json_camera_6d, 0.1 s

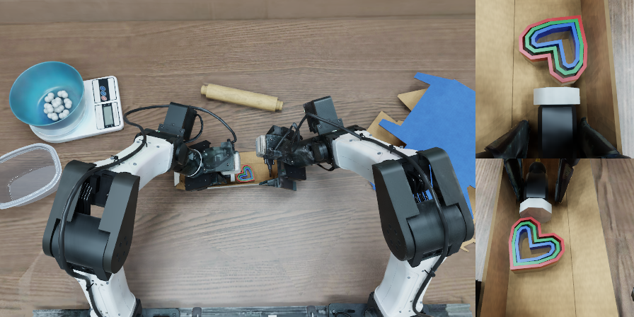R 59 12 916, -75 23 62, -6 -96 28, 90. L -38 38 931, 57 27 77, 6 93 -37, 29. Camera 900, -1 -36 -93
{"right": {"position": [0.059, 0.012, 0.916], "rotation": [-0.662, -0.172, -0.729, -0.059, -0.958, 0.280], "gripper": 0.090}, "left": {"position": [-0.038, 0.038, 0.931], "rotation": [0.818, -0.255, -0.517, 0.058, 0.929, -0.366], "gripper": 0.029}}

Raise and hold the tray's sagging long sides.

{"right": {"position": [0.058, 0.009, 0.925], "rotation": [-0.667, -0.229, -0.709, -0.067, -0.929, 0.363], "gripper": 0.091}, "left": {"position": [-0.042, 0.046, 0.935], "rotation": [0.827, -0.262, -0.497, 0.058, 0.920, -0.388], "gripper": 0.028}}
